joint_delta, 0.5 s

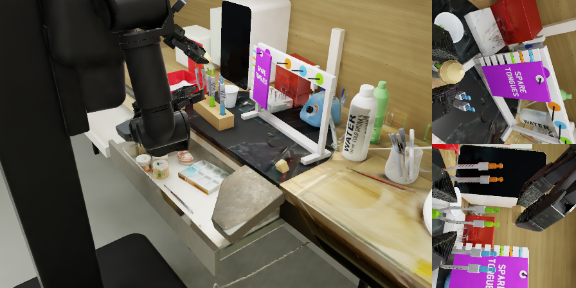R joints -7 -13 75 -87 0 -15 -69, 360 72 137, 99 11 8, 10 -99 6, 42. L joints -43 73 -55 -143 88 36 32, 403 87 234, 61 -50 -61, -64 -77 -1, 33. Camera -380 -1075 737, 49 70 -52, 81 -58 -1

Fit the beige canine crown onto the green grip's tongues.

R504518495491480515502501 L489491504516503510491467
